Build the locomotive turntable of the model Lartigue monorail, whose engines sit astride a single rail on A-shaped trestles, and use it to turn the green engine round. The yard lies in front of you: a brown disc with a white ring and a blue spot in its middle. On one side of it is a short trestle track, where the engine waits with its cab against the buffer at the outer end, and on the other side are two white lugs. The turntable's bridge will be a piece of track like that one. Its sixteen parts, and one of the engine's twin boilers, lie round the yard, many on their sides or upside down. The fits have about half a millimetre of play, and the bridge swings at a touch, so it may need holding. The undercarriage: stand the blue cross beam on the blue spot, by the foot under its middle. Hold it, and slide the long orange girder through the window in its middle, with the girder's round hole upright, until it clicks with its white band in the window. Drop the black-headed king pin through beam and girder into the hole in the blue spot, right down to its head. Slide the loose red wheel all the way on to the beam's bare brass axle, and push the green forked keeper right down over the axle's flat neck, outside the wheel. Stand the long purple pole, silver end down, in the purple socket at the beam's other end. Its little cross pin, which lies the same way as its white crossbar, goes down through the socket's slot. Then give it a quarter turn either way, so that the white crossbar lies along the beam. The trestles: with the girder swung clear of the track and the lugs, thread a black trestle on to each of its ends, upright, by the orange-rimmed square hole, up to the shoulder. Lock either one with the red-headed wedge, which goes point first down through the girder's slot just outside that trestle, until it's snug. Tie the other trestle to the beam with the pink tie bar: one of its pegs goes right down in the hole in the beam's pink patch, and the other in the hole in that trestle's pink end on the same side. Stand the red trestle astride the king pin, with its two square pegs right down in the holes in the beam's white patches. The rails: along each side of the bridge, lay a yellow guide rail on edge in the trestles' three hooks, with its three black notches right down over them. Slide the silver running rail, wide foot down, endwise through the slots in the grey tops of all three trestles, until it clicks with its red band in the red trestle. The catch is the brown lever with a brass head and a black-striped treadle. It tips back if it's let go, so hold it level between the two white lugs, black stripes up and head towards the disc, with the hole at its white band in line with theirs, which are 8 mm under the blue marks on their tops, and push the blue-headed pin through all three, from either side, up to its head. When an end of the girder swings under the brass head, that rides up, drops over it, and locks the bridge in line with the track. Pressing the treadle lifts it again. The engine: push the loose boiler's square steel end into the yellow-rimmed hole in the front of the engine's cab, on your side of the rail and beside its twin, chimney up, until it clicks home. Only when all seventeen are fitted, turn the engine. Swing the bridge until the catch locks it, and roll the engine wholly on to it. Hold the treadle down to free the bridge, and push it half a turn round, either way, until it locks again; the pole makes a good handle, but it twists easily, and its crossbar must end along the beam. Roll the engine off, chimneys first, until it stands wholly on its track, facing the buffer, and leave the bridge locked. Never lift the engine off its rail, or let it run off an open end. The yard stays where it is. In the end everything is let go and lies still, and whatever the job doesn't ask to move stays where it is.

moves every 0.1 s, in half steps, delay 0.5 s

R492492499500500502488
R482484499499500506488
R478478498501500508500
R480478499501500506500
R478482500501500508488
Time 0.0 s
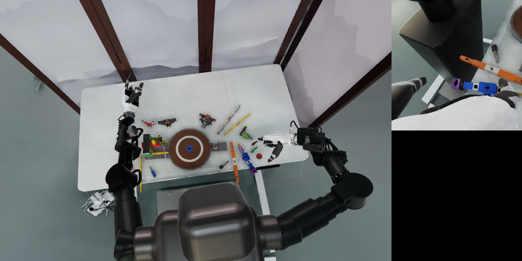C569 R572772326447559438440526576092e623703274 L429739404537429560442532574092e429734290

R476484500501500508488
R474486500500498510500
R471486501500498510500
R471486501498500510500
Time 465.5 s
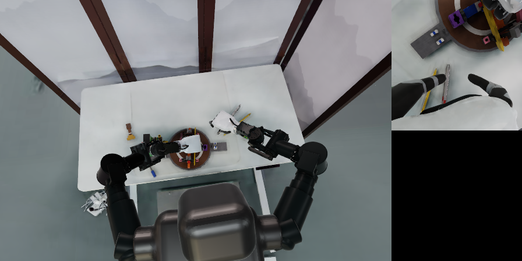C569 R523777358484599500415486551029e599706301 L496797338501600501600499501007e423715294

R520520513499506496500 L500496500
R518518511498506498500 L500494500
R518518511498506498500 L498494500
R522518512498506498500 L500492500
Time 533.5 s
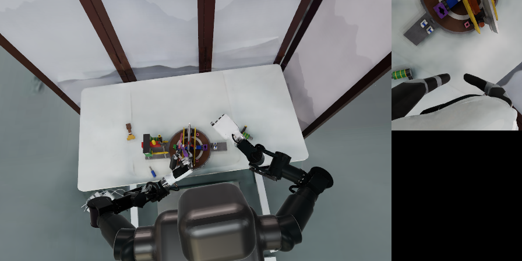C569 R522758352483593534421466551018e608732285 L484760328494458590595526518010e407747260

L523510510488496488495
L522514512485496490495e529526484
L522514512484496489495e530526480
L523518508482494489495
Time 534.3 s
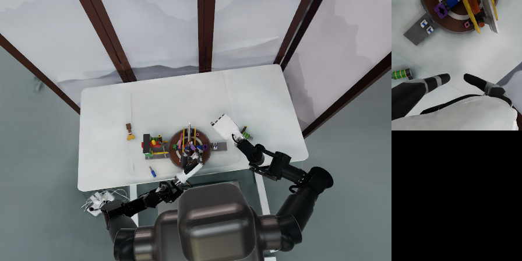C569 R522758352483593534421466551018e608732285 L493764333483478596597513520010e418757257

L521512509485494492495
L521512509485494492495e530514491
L518516511483492491495e532514491
L519520509483492491495
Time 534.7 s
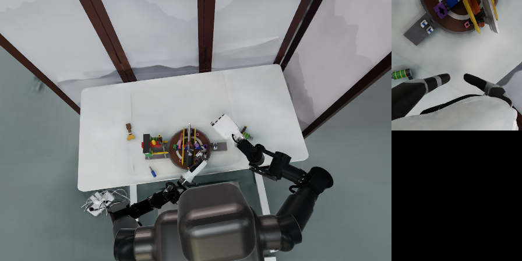C569 R522758352483593534421466551018e608732285 L498768335478491597597509523010e424760256

L517516509487494494495
L515514508488494496495
L513512508488494496495
L511512508490496496495
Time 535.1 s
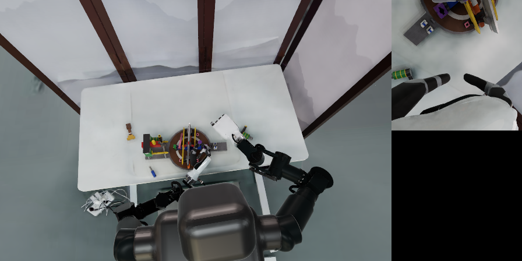C569 R522758352483593534421466551018e608732285 L502770338473503596596506526010e429763256

L509510508492496497495
L509510508492496497495e510496516
L509508508492498497495e507494519
L507502507496498499495
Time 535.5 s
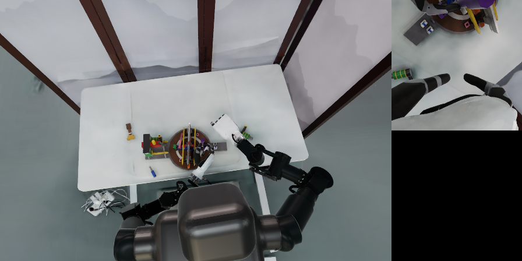C569 R522758352483593534421466551018e608732285 L505774340469514594595505530010e434764256

L505504507496498499495
L503504505
L502504502
L502508502
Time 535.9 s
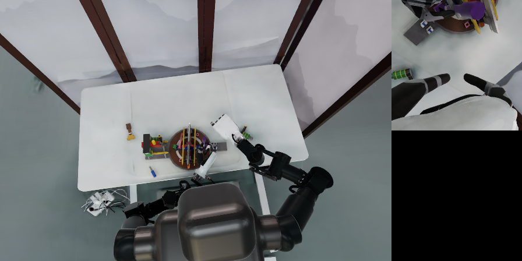C569 R522758352483593534421466551018e608732285 L507776341467521592595505532010e437764257

L502508502e500494514
L502508502e499494516
L499502506
L499506504
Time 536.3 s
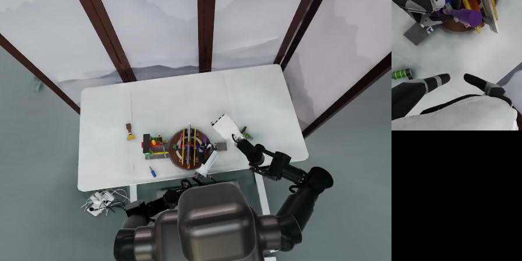C569 R522758352483593534421466551018e608732285 L508777342467523591594505533010e438764259

L502508500498500502495
L502508500
L502506502
L502506502
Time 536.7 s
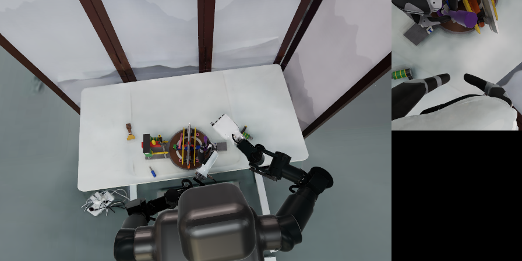C569 R522758352483593534421466551018e608732285 L509779342467524591594505533010e439763260

L502506502
L502506502
hold
hold
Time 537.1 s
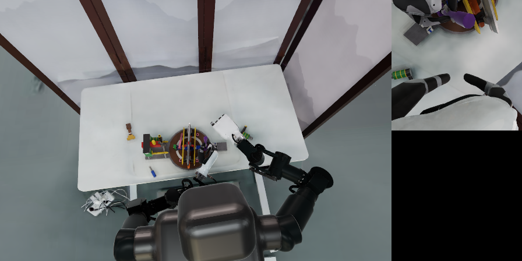C569 R522758352483593534421466551018e608732285 L509780342467524591594506533010e439763260

hold
hold
L498506500498500502495
L498510500495500503495
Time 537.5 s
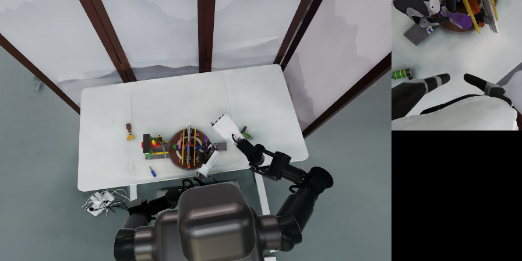C569 R522758352483593534421466551018e608732285 L509782343467524591594506533010e440764260

L498512500
L500510500
L500512500
L500512498
L500508498
L500504498
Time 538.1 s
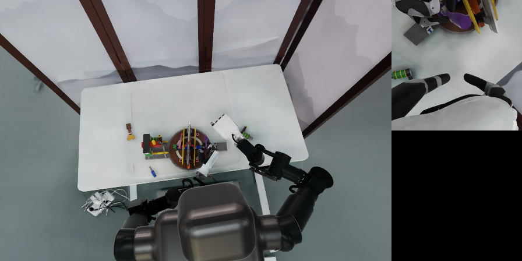C569 R522758352483593534421466551018e608732285 L509783343466526591594508533010e440764260

hold
hold
L502508498
L502514500500504500495
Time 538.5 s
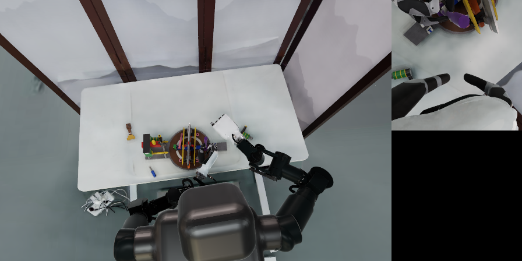C569 R522758352483593534421466551018e608732285 L509785343466525591594508533009e441764260

L500512500
L498508500
L500508500
L500510500
L500510498
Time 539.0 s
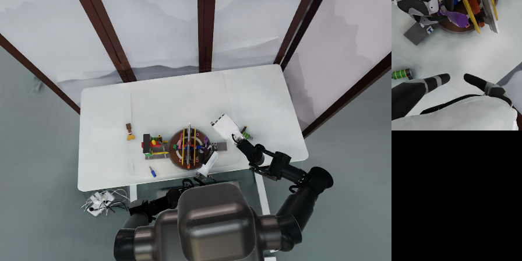C569 R522758352483593534421466551018e608732285 L509786343467525591594508532009e441764260

L500506498
hold
hold
hold
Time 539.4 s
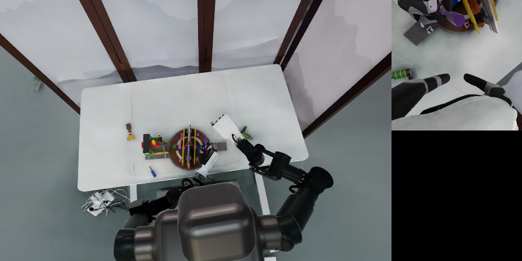C569 R522758352483593534421466551018e608732285 L509788343468525591595508531009e441764260

L500504500
L500506500
L500504500
hold
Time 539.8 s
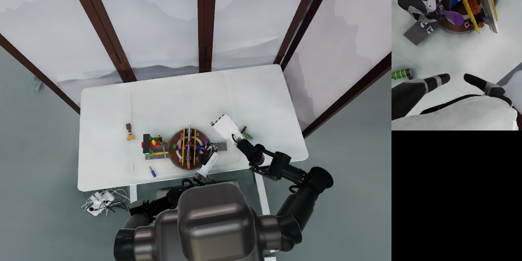C569 R522758352483593534421466551018e608732285 L509789343468525591595508531009e442764260

hold
hold
R500498500489494508500 L500500500500500500514
R498498498479486519500 L500500498500500500511
R506494503476488520500 L499500496500500500519
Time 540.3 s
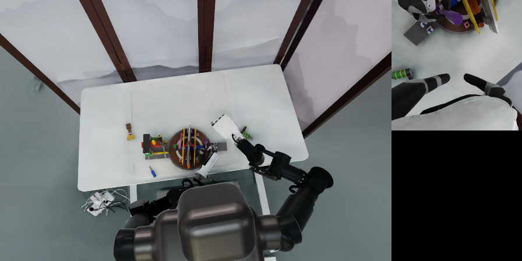C569 R522758352483593534421466551018e608732285 L509789343468525591595508531009e442764259

R506494503473490518500 L499500494500500500516
R502494502473492516513 L500492488500500500509
R502492502471492514513 L503486484
R500494502476494510507 L503482482
R497492504482498509500 L501480482
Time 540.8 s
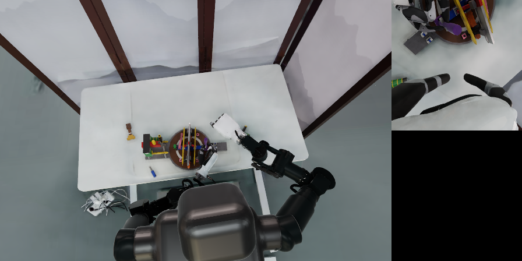C569 R521758351472593522421465549018e609731285 L509789343468526591595508531016e442764259

R494494499480498509500 L501478482
R496494499485498506500 L500484486502502500500
R496494501489500502500 L489484492504506501500
R494496499489500502500 L479482494504508503500
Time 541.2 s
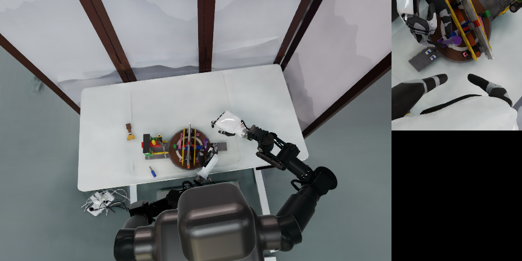C569 R521758350460592499421467552027e610729286 L510787340468526591595508531026e441764258

R496496499489500502500 L474482498506508503500
R496496499487500504500 L476480498508508501500
R494494499487500504500 L476480498508508501500
R496496499491500503500 L480482499506506503500
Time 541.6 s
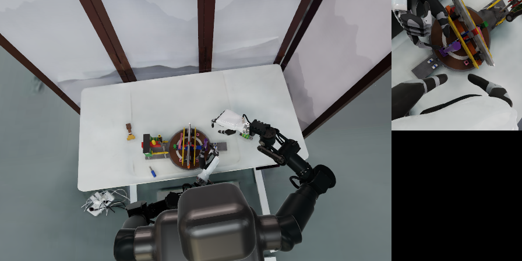C569 R521758350456589487422470555027e608729287 L510783337469525592595507530026e438764258

R496496499492502501500 L477486502504506503500
R496498499490504500500 L475486504504508501500
R494496499492502501500 L468486507504508499500
R496496499492502501500 L468486507504508499500
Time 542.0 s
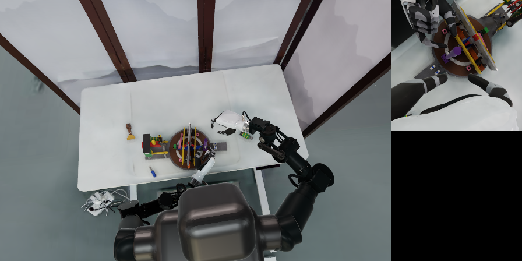C569 R520758349454586479423474558027e607729289 L506780336475522594597507524026e431762258

R496496499490504500500 L468486507504508501500
R496498499490504500500 L469486505504508501500e470488487
R496498499492502501500 L473488506504506501500e477492482
R496498501492502499500 L473498504498504498500
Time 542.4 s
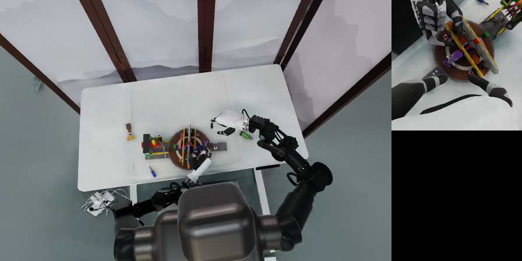C569 R520758349453584473424477561027e606729290 L502777335480519596598506519026e424760258

R496498501492504499500 L472496508
R494498499494506499500 L470494511498502498500
R496500497492506499500 L470492511499504496500
R495500495492504499500 L469490513499502496500e487498480
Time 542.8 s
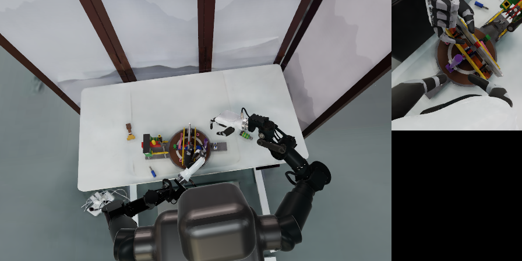C569 R519758348453582468425482564027e605729291 L496774337486517598599505513026e418757257

R496500497492504499500 L469494513498502498500e492502476
R494498499492504499500e499488508 L471504505494502497500
R496496501e501486508 L479502505
R499496504492510497500 L482500511493492495500
